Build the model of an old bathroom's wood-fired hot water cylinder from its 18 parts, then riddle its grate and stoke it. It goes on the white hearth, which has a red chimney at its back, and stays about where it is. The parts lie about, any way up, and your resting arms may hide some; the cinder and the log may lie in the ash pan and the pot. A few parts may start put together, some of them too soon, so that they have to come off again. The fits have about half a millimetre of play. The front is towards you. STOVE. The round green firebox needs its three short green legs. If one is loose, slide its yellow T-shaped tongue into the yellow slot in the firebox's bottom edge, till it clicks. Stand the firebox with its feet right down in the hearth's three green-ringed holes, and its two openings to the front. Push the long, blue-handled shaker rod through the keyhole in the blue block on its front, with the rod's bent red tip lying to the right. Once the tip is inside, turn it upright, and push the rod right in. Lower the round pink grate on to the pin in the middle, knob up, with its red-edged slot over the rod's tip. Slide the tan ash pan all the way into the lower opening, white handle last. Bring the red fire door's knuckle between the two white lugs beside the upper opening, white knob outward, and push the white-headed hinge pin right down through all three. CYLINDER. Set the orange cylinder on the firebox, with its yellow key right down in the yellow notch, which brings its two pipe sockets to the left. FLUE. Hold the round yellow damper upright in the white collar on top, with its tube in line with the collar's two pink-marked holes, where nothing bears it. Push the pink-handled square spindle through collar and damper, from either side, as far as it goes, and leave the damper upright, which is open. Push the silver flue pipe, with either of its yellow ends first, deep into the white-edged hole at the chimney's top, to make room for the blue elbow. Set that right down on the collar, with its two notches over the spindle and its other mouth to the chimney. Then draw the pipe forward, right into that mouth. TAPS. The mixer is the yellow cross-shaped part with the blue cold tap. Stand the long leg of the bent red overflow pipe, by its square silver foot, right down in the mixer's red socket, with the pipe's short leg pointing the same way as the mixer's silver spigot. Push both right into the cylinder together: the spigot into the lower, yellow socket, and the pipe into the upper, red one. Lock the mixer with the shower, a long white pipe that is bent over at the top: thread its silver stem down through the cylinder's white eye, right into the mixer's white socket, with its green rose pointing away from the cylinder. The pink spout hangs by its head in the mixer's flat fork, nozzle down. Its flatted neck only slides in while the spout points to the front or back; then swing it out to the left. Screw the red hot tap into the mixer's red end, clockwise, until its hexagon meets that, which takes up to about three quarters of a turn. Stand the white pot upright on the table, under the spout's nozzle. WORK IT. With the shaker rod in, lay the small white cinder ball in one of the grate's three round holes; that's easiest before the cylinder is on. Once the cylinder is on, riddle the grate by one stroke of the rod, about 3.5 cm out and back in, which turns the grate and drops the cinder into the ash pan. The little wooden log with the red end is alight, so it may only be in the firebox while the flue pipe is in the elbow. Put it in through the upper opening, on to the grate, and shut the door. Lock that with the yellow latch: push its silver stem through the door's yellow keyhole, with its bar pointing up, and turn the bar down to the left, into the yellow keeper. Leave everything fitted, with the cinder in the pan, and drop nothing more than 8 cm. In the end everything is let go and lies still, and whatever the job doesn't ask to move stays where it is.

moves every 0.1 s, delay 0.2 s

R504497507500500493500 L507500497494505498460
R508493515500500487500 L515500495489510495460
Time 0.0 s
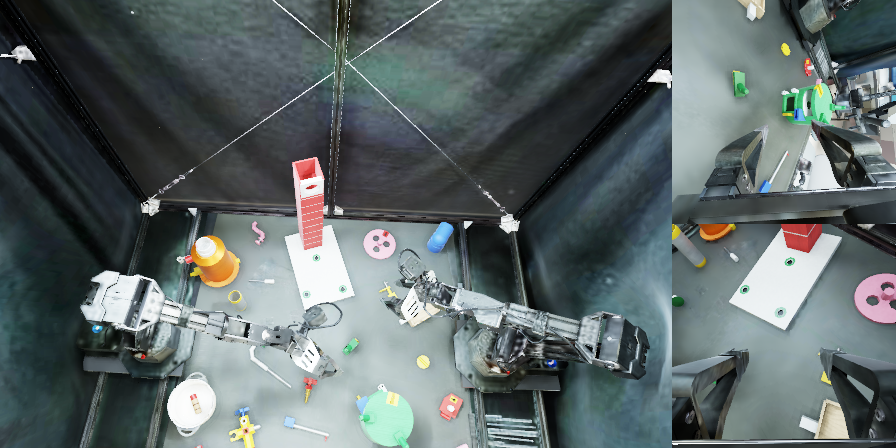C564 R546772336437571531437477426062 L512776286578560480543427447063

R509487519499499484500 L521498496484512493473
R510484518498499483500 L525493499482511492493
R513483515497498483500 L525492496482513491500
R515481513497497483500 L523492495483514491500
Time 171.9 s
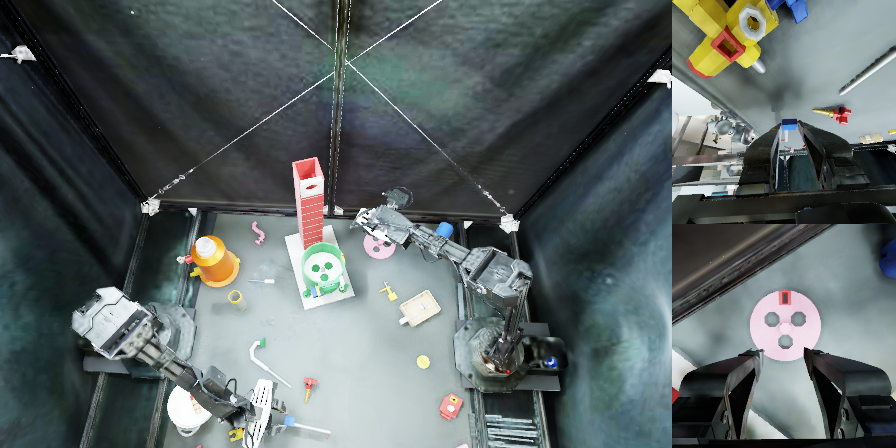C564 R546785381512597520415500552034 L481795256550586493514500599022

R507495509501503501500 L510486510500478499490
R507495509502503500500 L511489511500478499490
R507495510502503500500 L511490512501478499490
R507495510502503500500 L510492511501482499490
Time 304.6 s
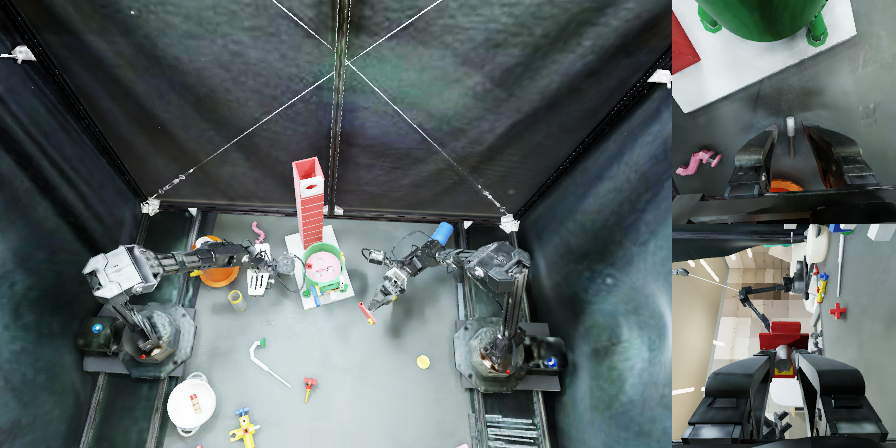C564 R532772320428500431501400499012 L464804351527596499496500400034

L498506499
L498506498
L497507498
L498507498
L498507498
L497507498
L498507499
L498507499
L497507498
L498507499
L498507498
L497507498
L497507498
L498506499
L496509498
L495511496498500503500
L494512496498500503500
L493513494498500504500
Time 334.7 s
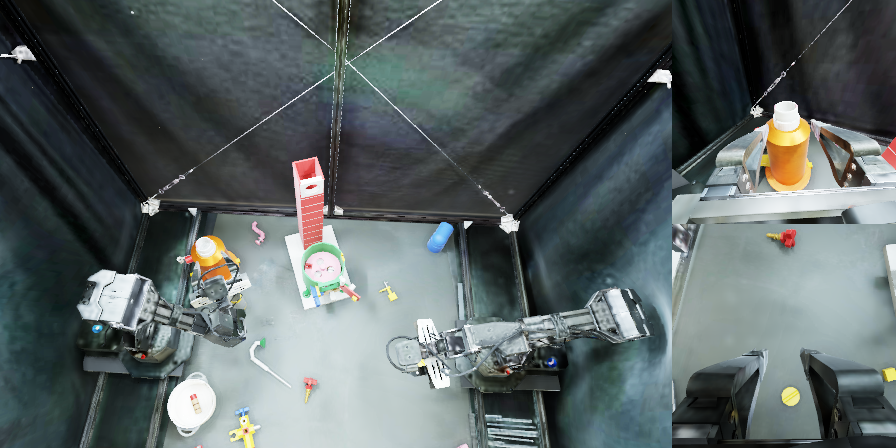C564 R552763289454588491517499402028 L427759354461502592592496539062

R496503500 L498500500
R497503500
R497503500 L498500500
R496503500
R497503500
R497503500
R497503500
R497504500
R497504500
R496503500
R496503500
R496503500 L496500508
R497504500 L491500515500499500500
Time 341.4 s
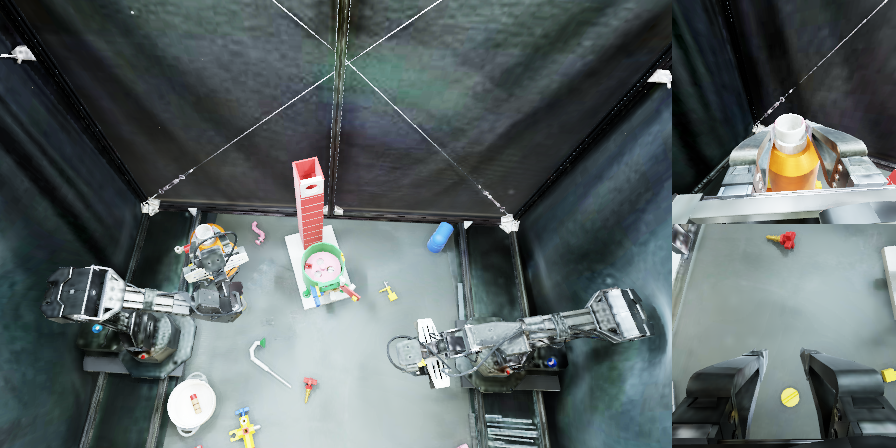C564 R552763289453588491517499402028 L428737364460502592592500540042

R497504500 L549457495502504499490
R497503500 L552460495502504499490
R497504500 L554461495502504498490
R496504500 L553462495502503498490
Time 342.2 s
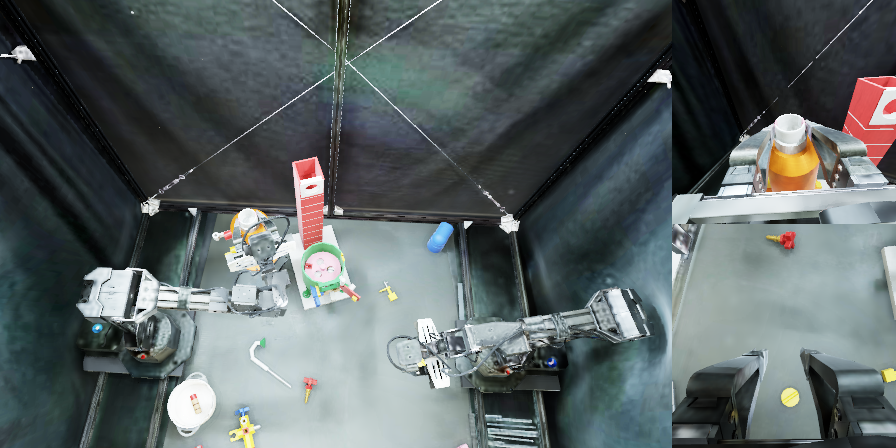C564 R552763289453588491517499402028 L459712362463502593593501537042

R496503500 L502491498
R496504500 L502491498
R496504500 L502491498
R496504500 L502491498
R497504500 L502492498
R497504500 L501493499
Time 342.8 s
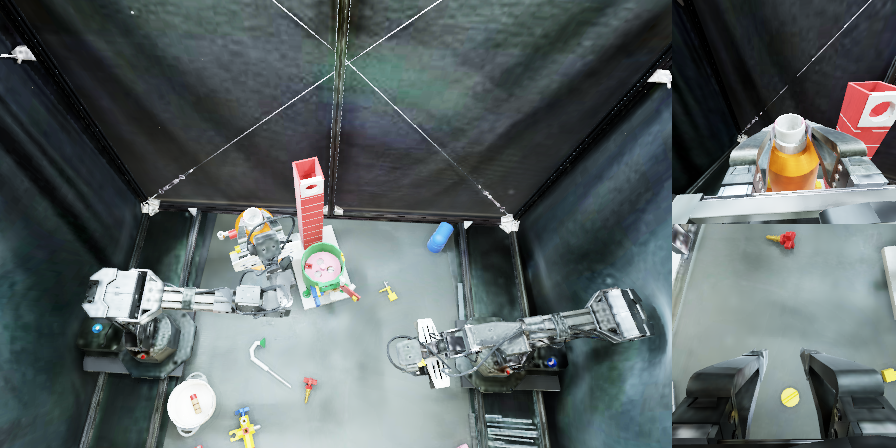C564 R552763289453588491517499402028 L461710361464501593593500536042

R497503500 L501495499
R497502500 L500495499
R498503500 L500496499
R498502500 L500495499
R497502500 L500496499
R498502500 L500496499
R498502500 L500496499
R498502500 L500496499
R497502500 L500496499
R498502500 L500496499
R498502500 L500496499
R498502500 L515497498
R498502500 L530499497500502500490
R498503500 L531501497
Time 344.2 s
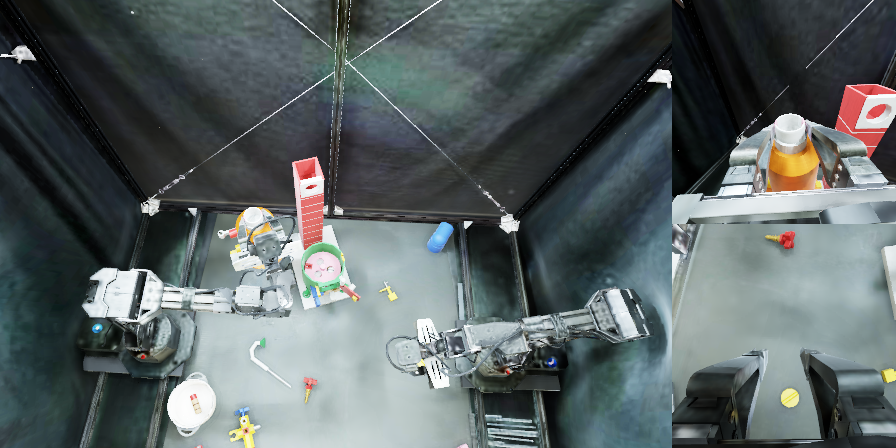C564 R552763289454588491517499401028 L462709361464501593593499536042

R498501500 L534499496
R498500500 L537498496501502500490
R498501500 L530497497
R498501500 L531496496501503499490
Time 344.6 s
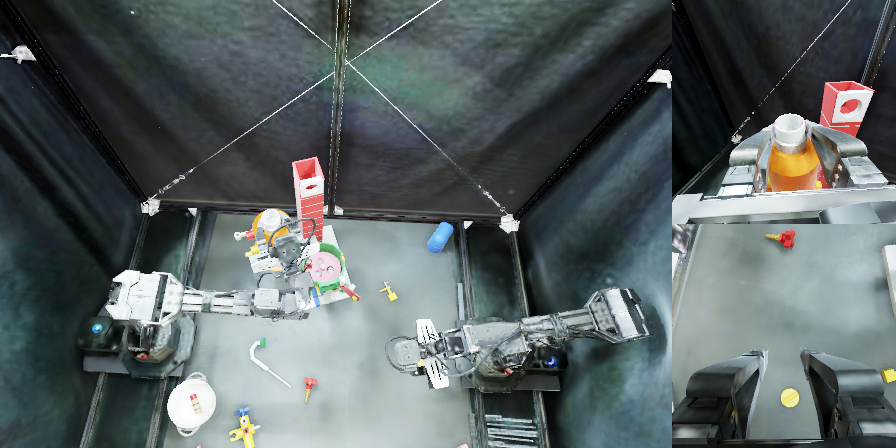C564 R551763289454588491517499401028 L473710360466501594594500534042

R498501500 L536496496500503498490
R498501500 L530496496500503498490
L531496496501503498490
L534494496501503498490
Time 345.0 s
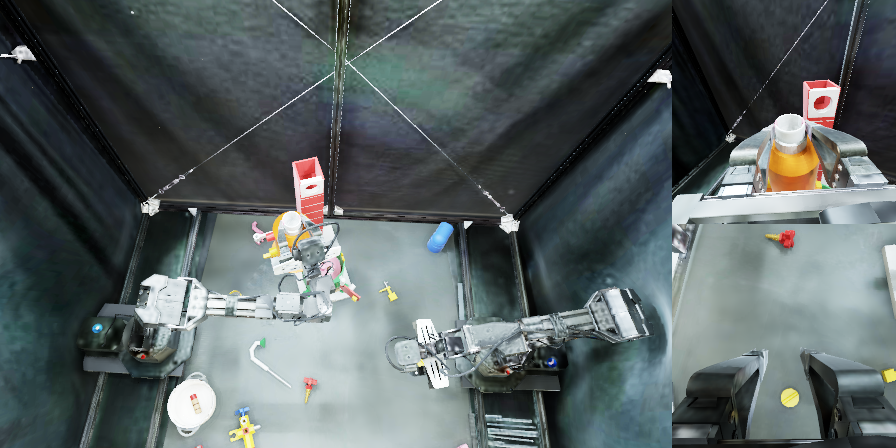C564 R551764289454588491517499401028 L485710359467501594594501533042

L529495496
L525496496501502498490
L522496496500502498490
L521497497501502498490
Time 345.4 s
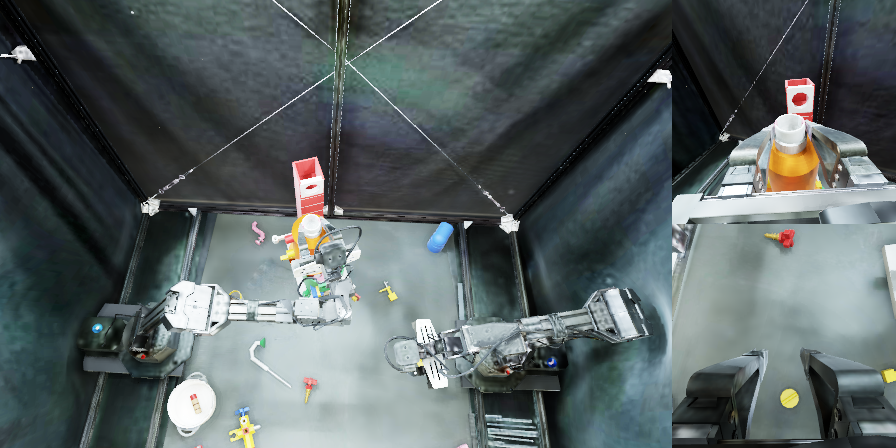C564 R551764289454588492517499401028 L495711358469500595595501531042

L514495497501502498490
L506499498
L501500498
L501502498
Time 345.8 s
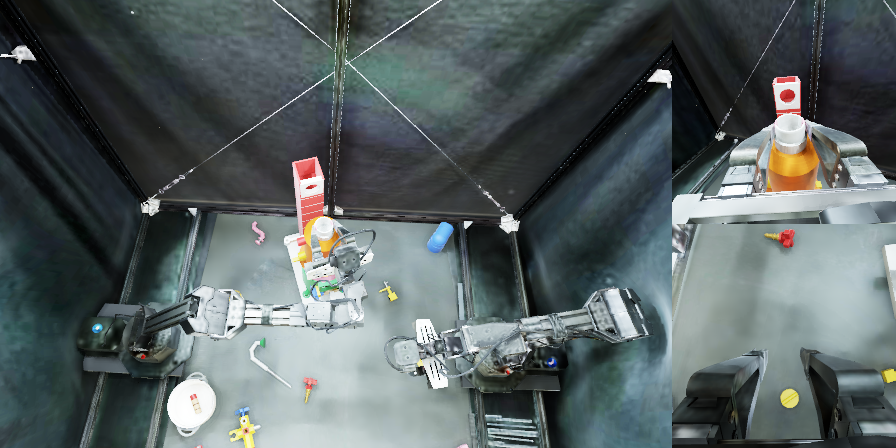C564 R551764289454588492517499401028 L502713357469500595595501531042

L501504497
L501505498
L500504498
L499498499
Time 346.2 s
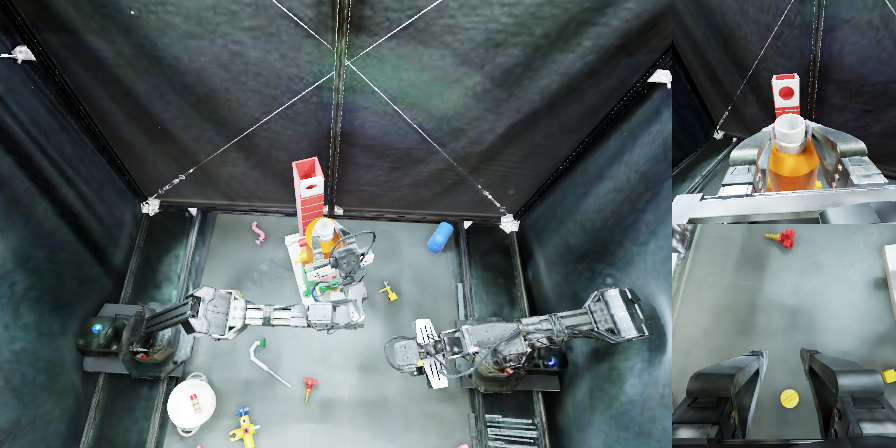C564 R551764289454588492517499401028 L502714357469500595595500531042

L498493499
L497492500
L498492500
L498492500
L498492499
L497492500
L498492499
L498492499
L497492499
L497492499
L498492499
L497491499
L497492499
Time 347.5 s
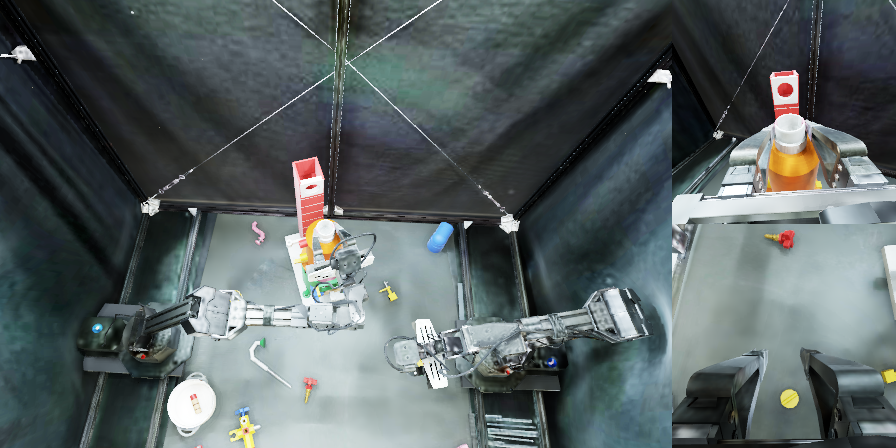C564 R551764289454588492517499401028 L503716357470500595595501530042

L497492499
L497500498500501498490
L497505498500502498490
L497504497500502498490
L496499498500502497490
L495496498500501496490
L495495499500501497490
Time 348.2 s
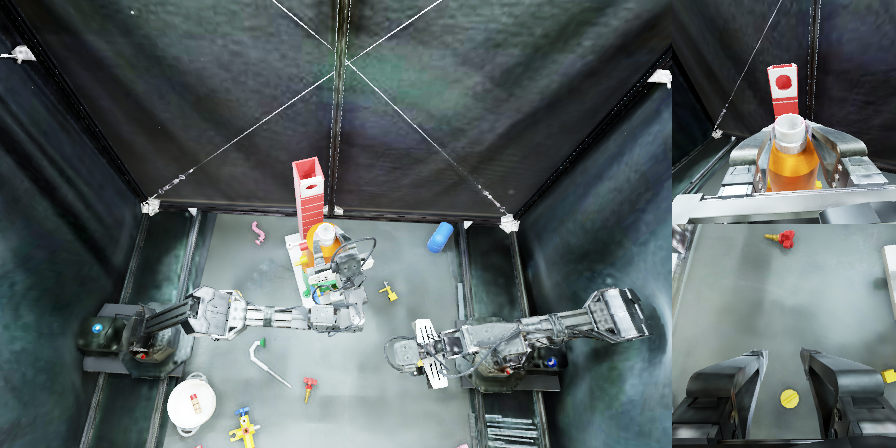C564 R551764289454588492517499401028 L503721357471500596596502529042

L495495498500501497490
L496496499
L496496499
L496495499
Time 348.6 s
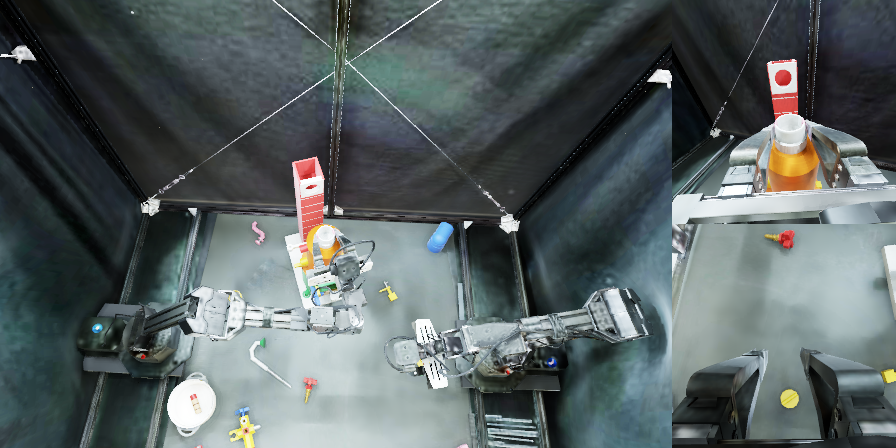C564 R551764289454588492517499401028 L503723357471500596596501529042

L496496500
L496497500
L496499500
L497499500
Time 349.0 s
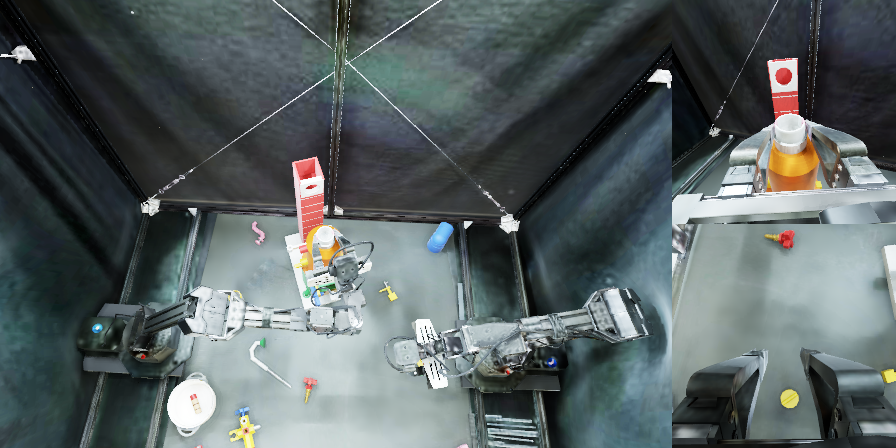C564 R551764289454588492517499401028 L503723357472500596596500528042

L497499502
L498500501
L498500501
hold
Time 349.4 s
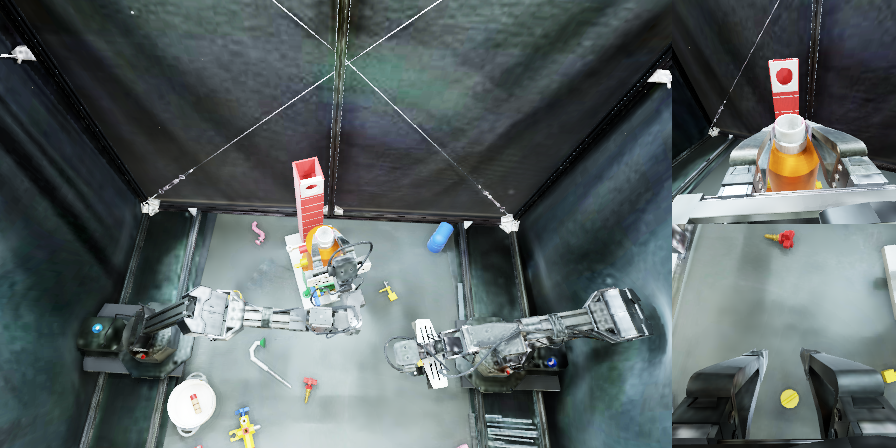C564 R551764289454588492517499401028 L502723357472500596596500528042

hold
L498499501
hold
hold
L498499501
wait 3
